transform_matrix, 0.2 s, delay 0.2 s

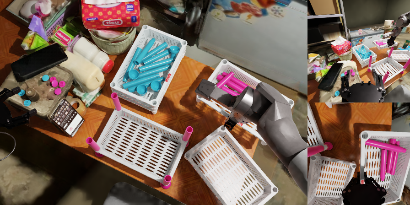R 521 -90 117, 17 4 -98, 97 -18 16, 12. L 260 429 309, 88 -40 -26, -42 -91 0, 70. Camera 172 17 1018, 30 14 -94, 43 -90 0
right matrix: 0.171 0.971 0.168 0.521 0.983 -0.180 0.045 -0.090 0.074 0.157 -0.985 0.117; gripper: 0.012
left matrix: 0.238 -0.416 0.878 0.260 -0.114 -0.909 -0.401 0.429 0.965 -0.005 -0.264 0.309; gripper: 0.070

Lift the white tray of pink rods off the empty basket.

right matrix: 0.079 0.984 0.161 0.555 0.994 -0.089 0.057 -0.077 0.070 0.156 -0.985 0.086; gripper: 0.000
